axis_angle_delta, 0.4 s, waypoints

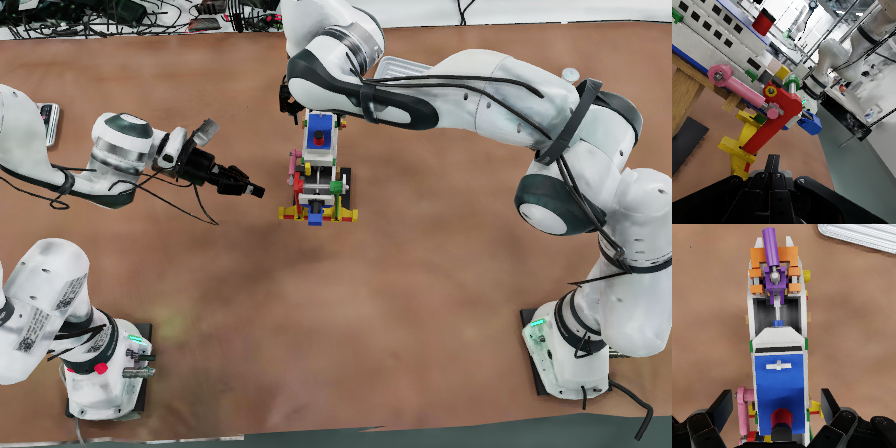R 406 27 312, 1 -2 -100, -11 -99 2, 87. L 288 163 229, -30 -90 -30, -75 3 66, 0. Camera -271 20 1221, 43 -2 -90, -4 -100 0

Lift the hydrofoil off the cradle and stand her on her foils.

right position: 0.0 -0.2 -1.0; rotation: 0.37 0.10 0.92 1.6; gripper: 8.8
left position: -1.4 0.6 -1.2; rotation: 0.86 0.18 -0.47 2.1; gripper: 0.0
